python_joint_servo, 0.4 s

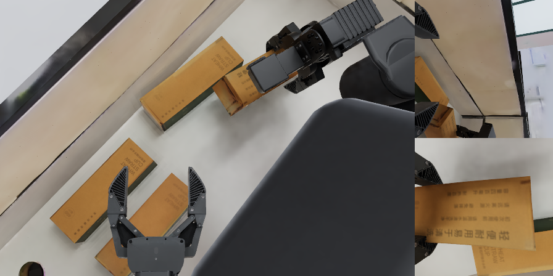R joints 35 -21 0 -142 74 34 89, 243 -281 72, 19 4 -98, 94 -28 17, 63. L joints 53 30 -13 -146 -5 4 -15, 253 20 228, 69 -70 -19, -73 -68 -10, 90. Camera 148 27 856, 13 -14 -98, -73 -68 0
right.servo_j([0.613, -0.368, 0.008, -2.483, 1.285, 0.589, 1.557])
right.gripper.move(0.063)
left.servo_j([0.918, 0.525, -0.234, -2.546, -0.085, 0.073, -0.258])
left.gripper.move(0.090)

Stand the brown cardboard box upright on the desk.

right.servo_j([0.762, -0.316, -0.080, -2.600, 1.068, 0.647, 1.345])
right.gripper.move(0.059)
